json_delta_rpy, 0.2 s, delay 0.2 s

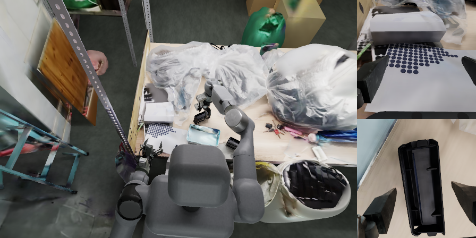R 659 -87 80, -4 8 -100, 85 53 0, 71. L 416 220 120, 95 -13 -28, -14 -99 -2, 88. Camera -125 46 1282, 52 3 -85, 7 -100 2

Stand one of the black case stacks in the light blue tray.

{"right": {"position": {"x": -0.8, "y": 1.3, "z": -16.7}, "rotation": {"roll": 0.4, "pitch": 0.2, "yaw": -0.2}, "grip": 0.78}}
